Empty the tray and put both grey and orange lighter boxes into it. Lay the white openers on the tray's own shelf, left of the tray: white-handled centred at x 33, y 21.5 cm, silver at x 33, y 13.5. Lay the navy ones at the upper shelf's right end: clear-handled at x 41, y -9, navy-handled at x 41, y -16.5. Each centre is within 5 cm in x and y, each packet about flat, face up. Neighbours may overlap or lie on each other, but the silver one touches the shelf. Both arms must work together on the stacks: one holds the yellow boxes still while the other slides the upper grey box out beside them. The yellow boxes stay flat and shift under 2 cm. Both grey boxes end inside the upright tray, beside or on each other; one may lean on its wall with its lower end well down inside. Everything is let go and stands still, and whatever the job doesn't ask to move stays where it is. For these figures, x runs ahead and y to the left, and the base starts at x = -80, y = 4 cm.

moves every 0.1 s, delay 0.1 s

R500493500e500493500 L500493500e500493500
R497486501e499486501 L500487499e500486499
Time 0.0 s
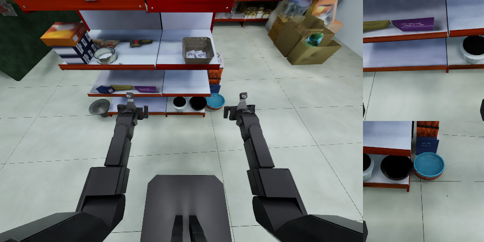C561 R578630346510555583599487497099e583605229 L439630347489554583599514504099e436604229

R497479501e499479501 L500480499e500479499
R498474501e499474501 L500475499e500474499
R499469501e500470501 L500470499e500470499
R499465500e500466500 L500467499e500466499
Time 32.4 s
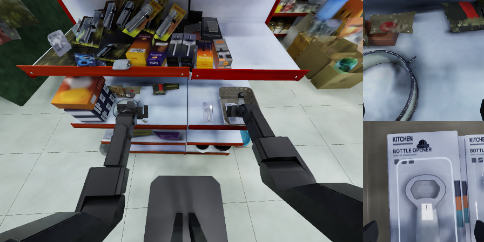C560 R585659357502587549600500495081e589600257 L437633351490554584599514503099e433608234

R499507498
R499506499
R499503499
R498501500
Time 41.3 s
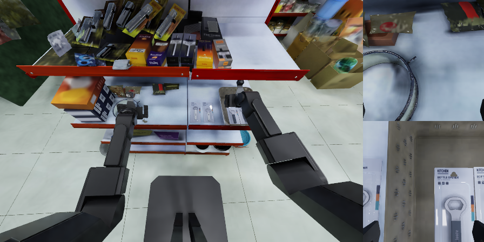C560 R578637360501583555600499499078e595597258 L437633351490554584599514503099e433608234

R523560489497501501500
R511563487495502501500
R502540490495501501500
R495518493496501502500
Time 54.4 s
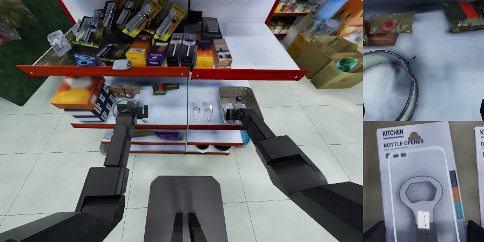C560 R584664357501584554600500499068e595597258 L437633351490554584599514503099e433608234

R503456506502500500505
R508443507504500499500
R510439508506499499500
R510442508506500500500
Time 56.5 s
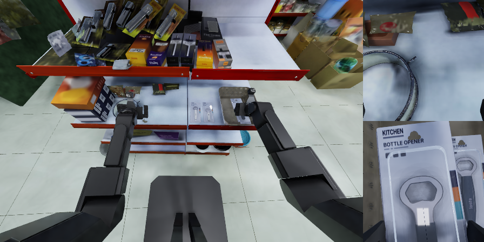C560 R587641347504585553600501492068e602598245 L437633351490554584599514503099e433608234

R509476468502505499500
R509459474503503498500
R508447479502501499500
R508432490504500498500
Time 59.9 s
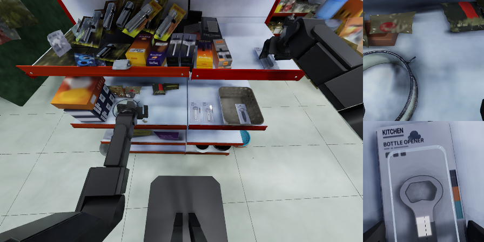C560 R602584383509584554599500484068e621551284 L437633351490554584599514503099e433608234

hold
hold
hold
hold
R500499501500500500514
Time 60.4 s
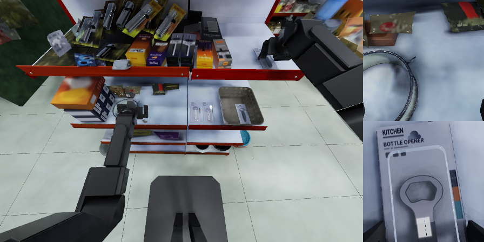C560 R602585383509584554599500484068e620551284 L437633351490554584599514503099e433608234

R500499501500500500512
R500498501500500500507
R500498500
hold
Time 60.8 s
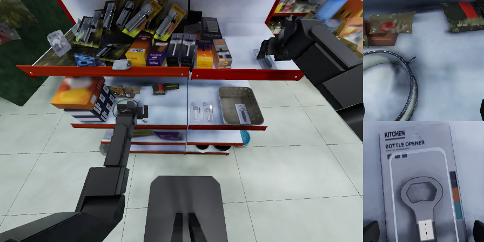C560 R602585384509584554599500484079e620551284 L437633351490554584599514503099e433608234

hold
R499483496504495500500
R499466493509491499500
R502461474515491499500
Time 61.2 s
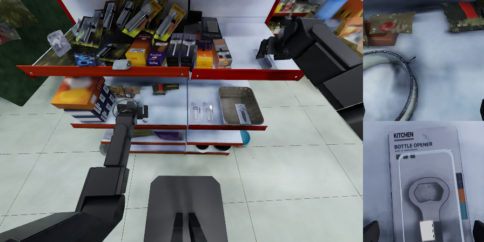C560 R600582384506582556599500489079e622551282 L437633351489554584599514503099e433608234

R506465458518493499500
R501485438517495499500
R494493431517496500500
R490501428515496499500
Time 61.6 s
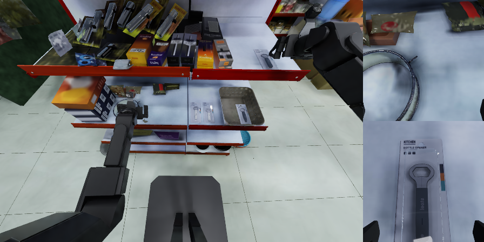C560 R603572368504566575600500494079e633552264 L437633351490554584599514503099e433608234

R492506430514497499500e520507432
R492527445506496499500e510510447
R494547460499497500500
R501558480493500500500
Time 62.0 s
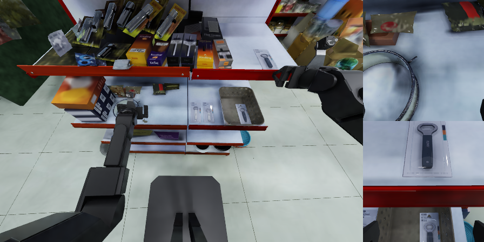C560 R600580345502554584600501498079e640557242 L437633351490554584599514503099e433608234

R504565491489501499500
R505568499488501499500
R504573498487501500500
R507572498487502500500
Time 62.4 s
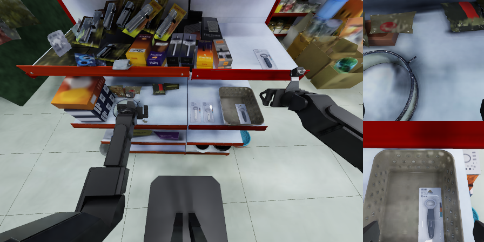C560 R600604342501564577600500499079e637563240 L437633351490554584599514503099e433608234

R508572498487502499500e482526506
R507571506488501499500e478528513
R506570513488502500500
R510564525490502499500
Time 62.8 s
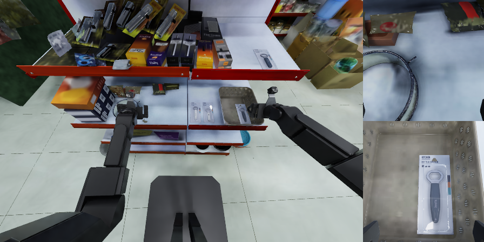C560 R599632343499576565600501500079e629573245 L437633351490554584599514503099e433608234

R511558533491502498500
R513553531491502498500
R512548527492502498500
R514530512495503497500
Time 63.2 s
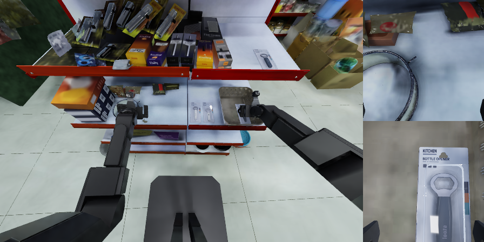C560 R599653356497582557600502502079e618579260 L437633351490554584599514503099e433608234

R513513500497503498500
R507503495
R507502496
R507502496
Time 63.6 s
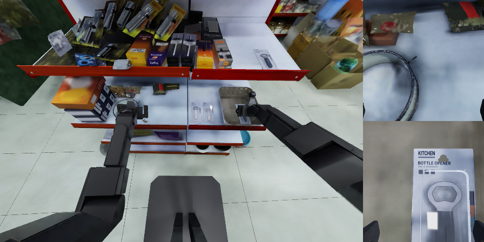C560 R600657359499583555600501500079e614580265 L437633351490554584599514503099e433608234

R507502496
R507501496
R506501497
R503500498
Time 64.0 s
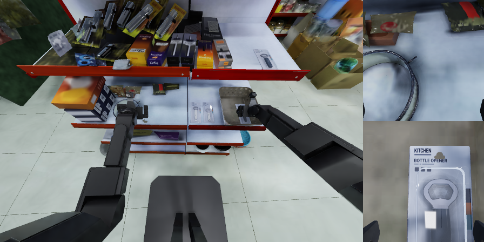C560 R601658358499584555600501500079e614580265 L437633351490554584599514503099e433608234

hold
hold
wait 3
R505506499500500500476
R510512498500500500476
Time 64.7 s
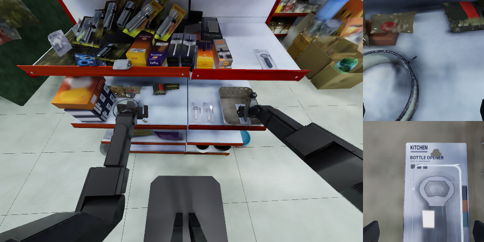C560 R602658357500584554600500500079e615580265 L437633351490554584599514503099e433608234

R511515497499502499489
R505513499
R489508501
R479506501
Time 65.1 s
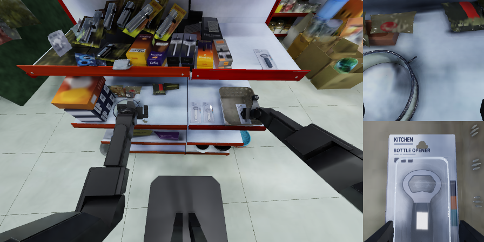C560 R606662357501583556600499499054e614580265 L437633351490554584599514503099e433608234

R473503501
R468502500
R473491500500497502500
R482480500500497502500
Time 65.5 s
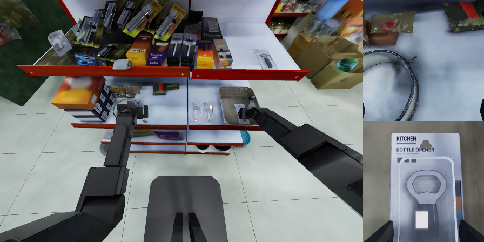C560 R601662357503584554600498497055e612582266 L437633351490554584599514503099e433608234

R491486502
R499498503
R500504501
R500503500
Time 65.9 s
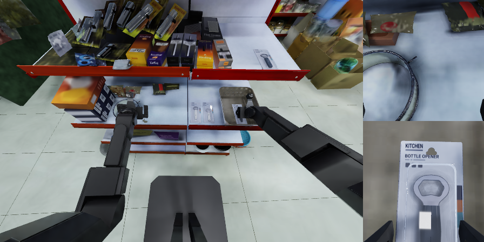C560 R597659357501583555600499500055e613582264 L437633351490554584599514503099e433608234

R498500502
R497499502
R497499502
R497499502
R497500502
R497500501
R497499501
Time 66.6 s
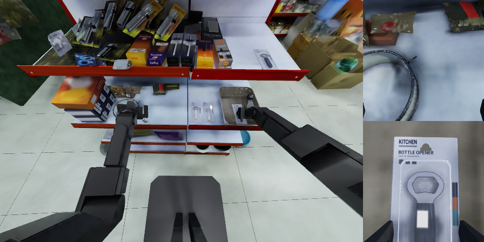C560 R598660356501584554600499499055e613582264 L437633351490554584599514503099e433608234

R497498501
R498498501
R498499501
hold
R499499501
R499498501
R500498501
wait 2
R500502501500500500524
R500505501500500500524
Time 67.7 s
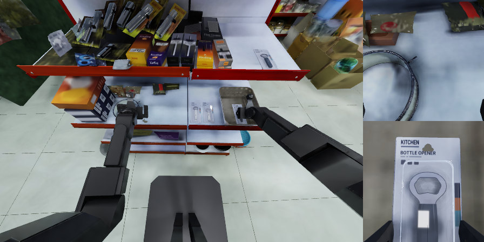C560 R598660357501584555600499500060e612582265 L437633351490554584599514503099e433608234

R500508500499500500513
R502510498
R503510498
R503509498
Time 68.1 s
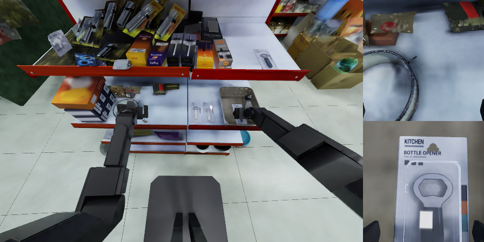C560 R597662357500584555600500500078e611582266 L437633351490554584599514503099e433608234

R502508497
R502507496
R503505497
R502504497
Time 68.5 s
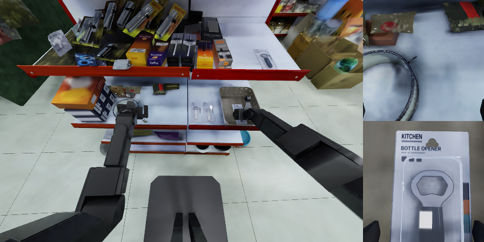C560 R597664357500584555600500500078e610583266 L437633351490554584599514503099e433608234

R502504496
R502504497
R502504497
R502504496
R502504496
R502503497
